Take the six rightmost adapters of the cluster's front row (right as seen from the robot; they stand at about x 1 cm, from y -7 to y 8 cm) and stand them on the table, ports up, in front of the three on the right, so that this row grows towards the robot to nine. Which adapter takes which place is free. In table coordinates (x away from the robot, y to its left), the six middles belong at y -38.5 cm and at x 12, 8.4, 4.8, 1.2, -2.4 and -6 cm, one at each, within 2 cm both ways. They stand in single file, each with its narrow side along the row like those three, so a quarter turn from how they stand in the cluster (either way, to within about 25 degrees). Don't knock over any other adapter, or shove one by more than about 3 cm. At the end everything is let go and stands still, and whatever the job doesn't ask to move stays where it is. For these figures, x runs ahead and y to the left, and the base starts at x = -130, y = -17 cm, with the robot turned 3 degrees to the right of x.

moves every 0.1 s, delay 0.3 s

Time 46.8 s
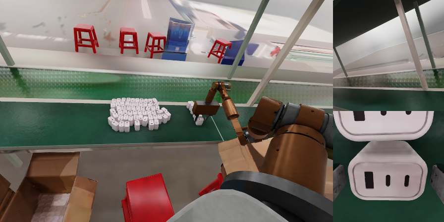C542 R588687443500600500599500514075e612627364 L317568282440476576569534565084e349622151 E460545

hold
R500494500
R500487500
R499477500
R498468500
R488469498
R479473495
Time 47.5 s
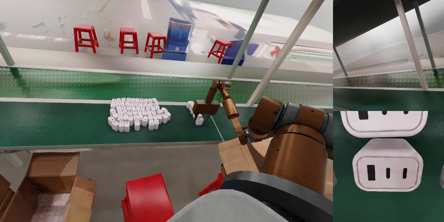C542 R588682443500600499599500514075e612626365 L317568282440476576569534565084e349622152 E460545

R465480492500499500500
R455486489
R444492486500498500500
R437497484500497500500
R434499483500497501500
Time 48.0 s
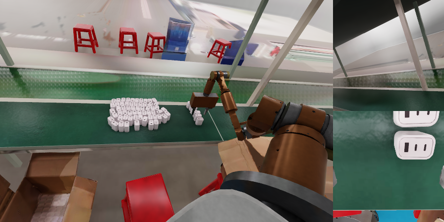C542 R575669440500600499599500514075e606625368 L318568282440476576569534565084e349622151 E460545

R434499483
R434499483500498500500
R433499483500497500500
R436500484
R439502484500498501500
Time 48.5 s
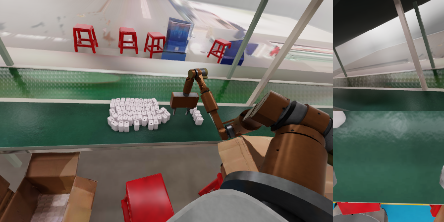C542 R541669432500600499598500518075e586629370 L317568282440476576569534565084e349622151 E460545

R449507486
R458511489
R476517493
R489522496
R496518499
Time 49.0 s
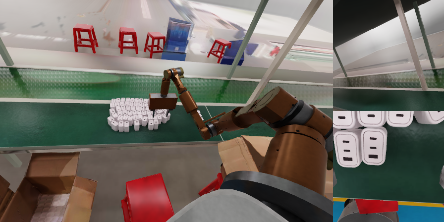C542 R512671425500600500598500521075e568629369 L317568282440476576568534565084e349622151 E460545

R500512500
R500509500
R500508500
R500504499
hold
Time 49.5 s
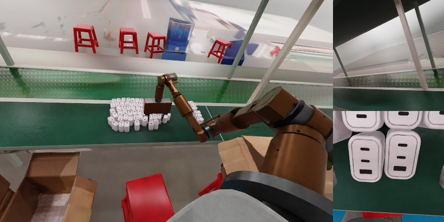C542 R509679424499600500598501521075e564631366 L317568282440476576568534565084e349622151 E460545

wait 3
R499501500
R498501499500499500500
R498505499
R499509500
R499509500
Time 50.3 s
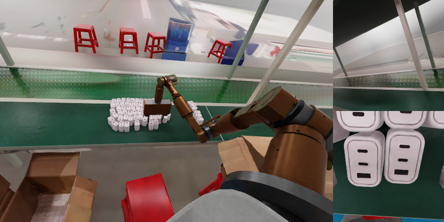C542 R509680424500600499598501521075e564631365 L317568282440476576568534565084e349622151 E460545

R500508499
R500504499
hold
hold
hold
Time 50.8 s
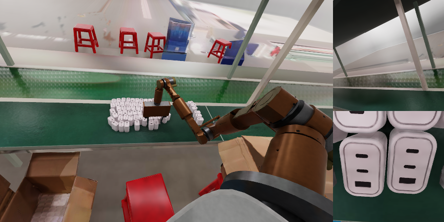C542 R508684424499600499598501521075e564632364 L317568282440476576568534565084e349622151 E460545

R500503501
R500507501
R500507500
R500506499
R500503500
hold
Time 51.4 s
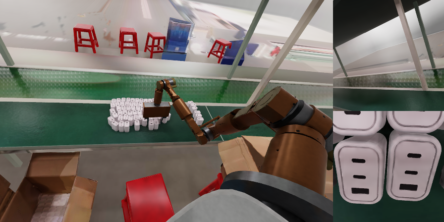C542 R508686424499600500598501521075e564632364 L317568282440476576568534565084e349622151 E460545

hold
hold
R500501500501500500495
R500501500501500500495
R500500500500500500493
R500499500500500500493
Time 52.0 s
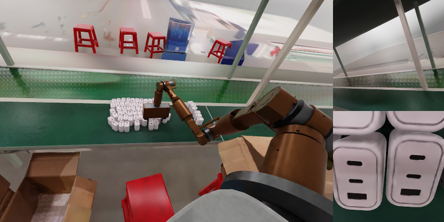C542 R509687424500600500598500521073e564632364 L317568282440476576568534565084e349622151 E460545

R500499500500500500493
R500500500500500500493
R500500500500500500493
R500500500500500500493
R500500500500500500493
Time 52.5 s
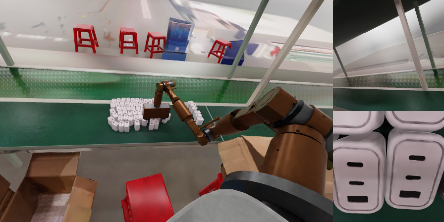C542 R509688424500600500598501522062e565633363 L317568282440476576568534565084e349622151 E460545

R500500500500500500493
R500500500500500500495
R500492500500500500495
R500485499500500500507
R500474498
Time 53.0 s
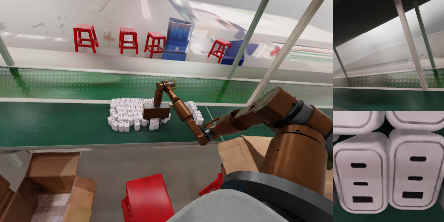C542 R509688424500600500598501522057e564632364 L317568282440476576568534565084e349622151 E460545

R500463499
R505465500501498500500
R510471501500496500500
R528480502500489500500
R544485504500483500500
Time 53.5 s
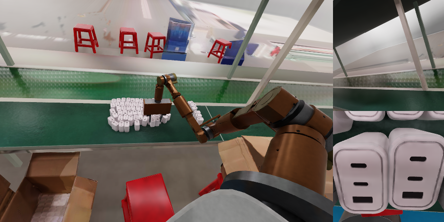C542 R509674423500600500597500523057e567631366 L317568282440476576568534565084e349622151 E460545

R560493505500475500500
R566496506501469500500
R568499506501467499500
R564500506500466499500
R563501505500466499500
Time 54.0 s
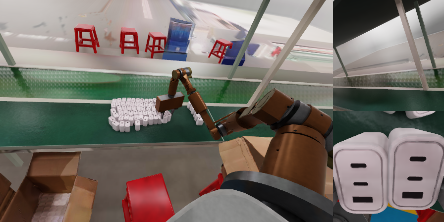C542 R533667424499600499581501558057e588627370 L318568282440476576569534565084e349622151 E460545

R562500505500466499500
R564501505500466499500
R566501505500466500500
R560506504500472500500
R554510505500479499500
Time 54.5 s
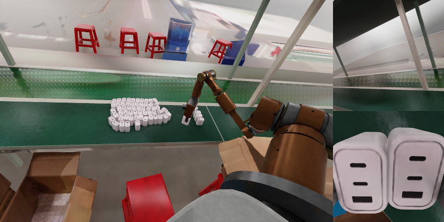C542 R566667426500600500527500596057e620618368 L317568282440476576569534565084e349622152 E460545

R540517504500484499500
R529523504500488500500
R515529504500494500500
R504532504
R500527502
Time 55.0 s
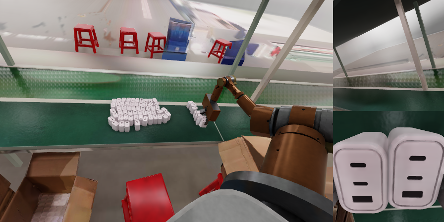C542 R590673429500600501487499599057e638611361 L318568282440476576569534565084e349622152 E460545

R499521502
R500515502
R499510502
R499505501
hold
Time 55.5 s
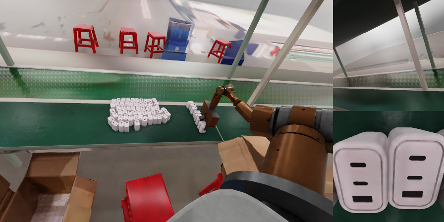C542 R591686430500600500487500599057e637614359 L318568282440476576569534565084e349622151 E460545

hold
hold
R500500500500499500514
R500499500500499500507
hold
hold
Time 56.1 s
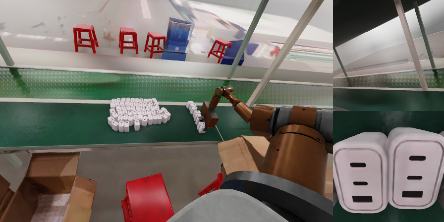C542 R591688430500600500486500599066e637614359 L318568282440476576569534565084e349622151 E460545

hold
hold
R500493500
R500487500
R500476500500501500500
R499467500500502500500
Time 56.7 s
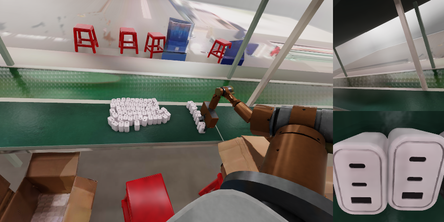C542 R591687430500600500486500599065e637614360 L317568282440476576569534565084e349622151 E460545

R490467500500505500500
R482471499500508500500
R469478497500511500500
R458484496500513500500
R444491495501519501500
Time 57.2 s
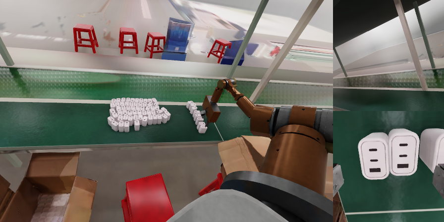C542 R588673429500600499494501600065e635612363 L318568282440476576569534565084e349622152 E460545

R436495494501524501500
R431497493500526501500
R430498494500529500500
R429498493500530500500
R429498493500530501500
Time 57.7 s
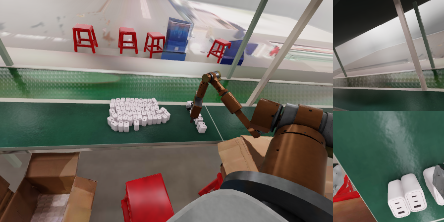C542 R559668427500600500534500594065e615619369 L317568282440476576568534565084e349622151 E460545

R430498493500530501500
R430499492500529501500
R430499492500527501500
R430498491500526501500
R432499492500522500500
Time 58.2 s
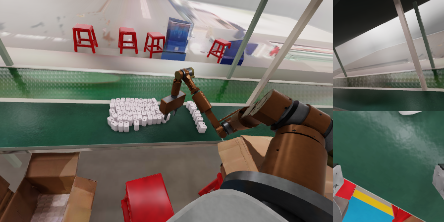C542 R523668424500600500580500560065e581626371 L317568282440476576568534565084e349622151 E460545

R435501492500518500500
R446506493500512501500
R455510494500507501500
R473517497500503500500
R488523498
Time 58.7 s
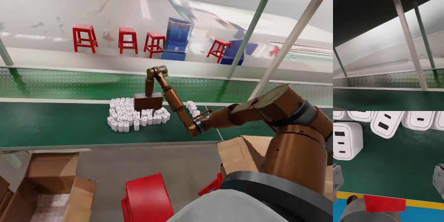C542 R490669421499600499597501526065e551626368 L317568282440476576568534565084e349622151 E460545

R496518499
R500512499
R500508500
R500507500
R500504500
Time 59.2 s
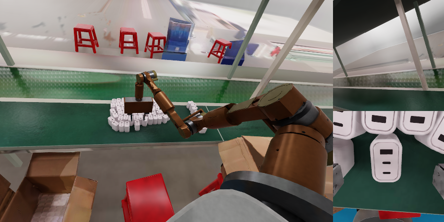C542 R483678420499600500597501522065e543625365 L317568282440476576568534565084e349622151 E460545

hold
hold
hold
R499503499500500500495
R499507499500500500495
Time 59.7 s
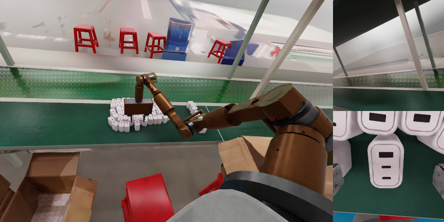C542 R483680420499600500597501522065e543625364 L317568282440476576568534565084e349622151 E460545

R499511499500500500493
R500513500500500500493
R500512500500500500493
R500510500500500500493
R500505500500500500494
hold
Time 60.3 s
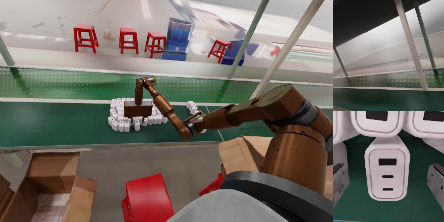C542 R482685420499600500597501522053e543626364 L317568282440476576568534565084e349622151 E460545

hold
hold
R500500500500499500495
R500500500500499500495
R500500500500500500493
R500500500500500500493
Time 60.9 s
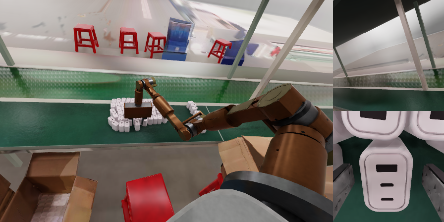C542 R482687420499600500597501523046e543626363 L317568282440476576568534565084e349622151 E460545

R500499500500500500493
R500500500500500500493
R500500500500500500493
R500499500500500500493
R500499500500500500493
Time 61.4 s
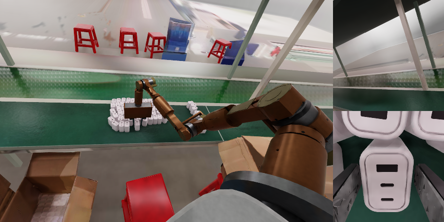C542 R482687420500600500597501523035e543626363 L317568282440476576568534565084e349622151 E460545

R500500500500500500493
R500500500500500500493
R500500500500500500495
R500492500500500500495
R500484499500500500507
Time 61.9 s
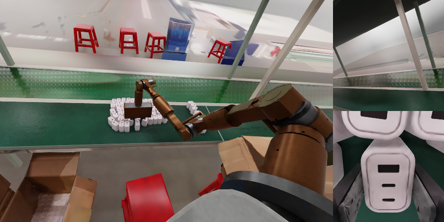C542 R482687420499600500597501523028e543626363 L317568282440476576568534565084e349622151 E460545

R500471499
R500461499
R507464499501498500500
R514471499501496500500
R534480499500491500500
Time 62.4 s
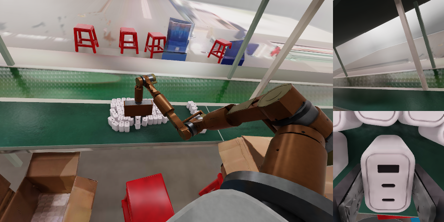C542 R483677419500600499597500524028e545626365 L317568282440476576568534565084e349622151 E460545

R551487499500486500500
R565495499500480500500
R571498498500476500500
R575501498500473499500
R573501499500471499500
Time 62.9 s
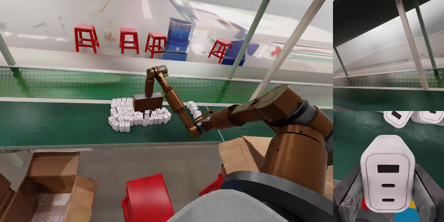C542 R502666417499600500589501545029e562627368 L317568282440476576568534565084e349622151 E460545

R573501499501470500500
R574501498501469500500
R574501497500470499500
R574501498500470499500
R573501498500471499500
